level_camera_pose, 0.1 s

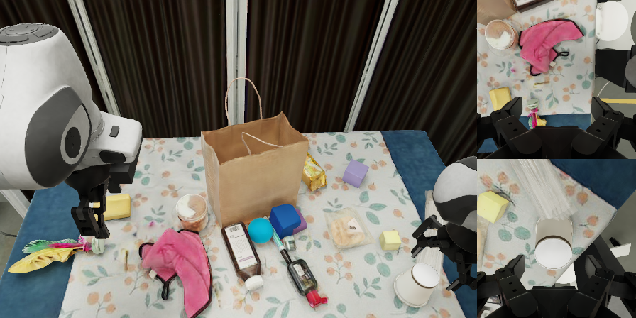R 392 702 306, -20 97 -14, 58 0 -82, 75. L -224 528 335, 0 100 -3, 1 -3 -100, 85. Camera 818, 0 76 65, 100 0 0
R598676326480597486558500418075 L444632334500600497501497400085

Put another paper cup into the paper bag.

R597679326480597486558500418075
